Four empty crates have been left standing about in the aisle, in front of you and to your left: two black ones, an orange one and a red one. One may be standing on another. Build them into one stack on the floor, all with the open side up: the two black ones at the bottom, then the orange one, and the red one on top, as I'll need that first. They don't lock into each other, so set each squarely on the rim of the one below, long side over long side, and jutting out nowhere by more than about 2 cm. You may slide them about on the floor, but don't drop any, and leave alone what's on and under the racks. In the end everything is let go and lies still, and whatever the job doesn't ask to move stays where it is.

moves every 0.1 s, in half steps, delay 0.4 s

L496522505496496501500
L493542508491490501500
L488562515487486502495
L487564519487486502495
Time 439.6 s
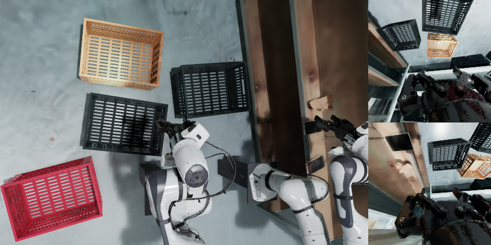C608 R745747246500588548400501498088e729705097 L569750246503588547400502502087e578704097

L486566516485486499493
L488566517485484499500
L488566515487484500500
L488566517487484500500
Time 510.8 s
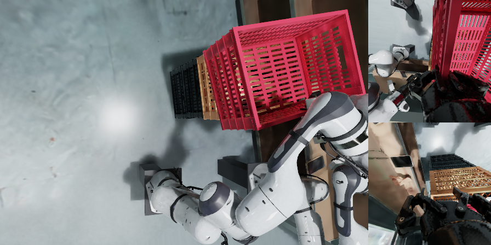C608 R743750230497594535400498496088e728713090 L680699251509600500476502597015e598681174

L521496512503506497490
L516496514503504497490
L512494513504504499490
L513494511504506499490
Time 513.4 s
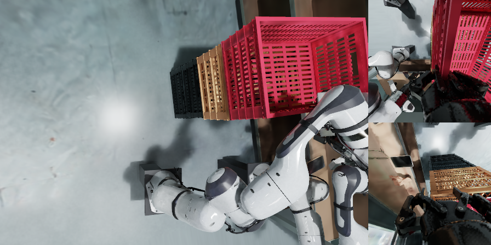C608 R743750230497594535400498496088e728713090 L689703253509600500487501599015e603684181

L502512501
L500512500
L500510500
L499510496
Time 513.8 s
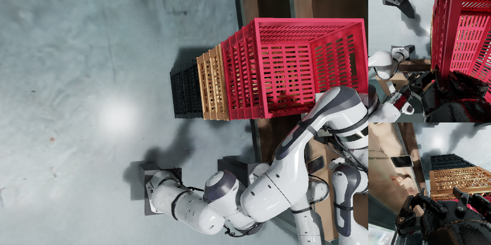C608 R743750230497594535400498496088e728713090 L690705252510600501487501599015e602683180

L501512496
L499510497
L499510496
L500512494
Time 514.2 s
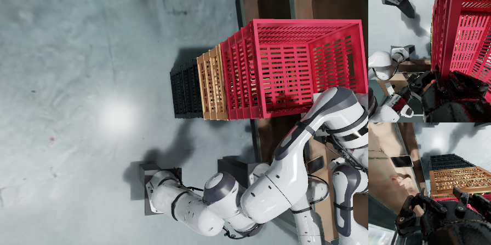C608 R743750230497594535400498496088e728713090 L690707252510600501487501599015e601683178

L503512492
L501512492
L501512492
L500512494
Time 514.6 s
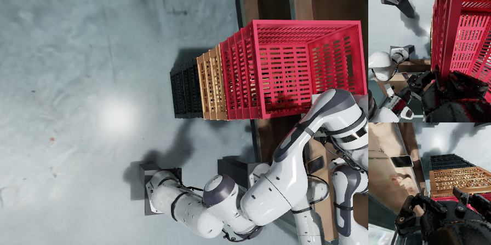C608 R743750230497594535400498496088e728713090 L690709252510600501487500599015e600682177

L499508496
hold
hold
hold
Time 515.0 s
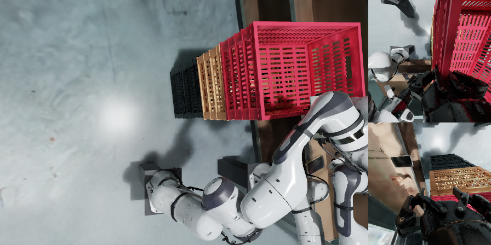C608 R743750230497594535400498496088e728713090 L690710250510600502487500599014e600682175

hold
L499504497
L499504497
hold
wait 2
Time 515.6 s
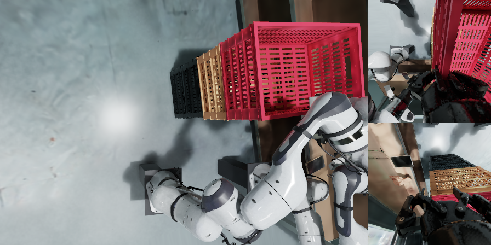C608 R743750230497594535400498496088e728713090 L690710250511599502487500599014e599681174

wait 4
L500500500500500500536
L500500500500500500536
L500498500502500501536
L502502501500500500527
L502488501501500498522
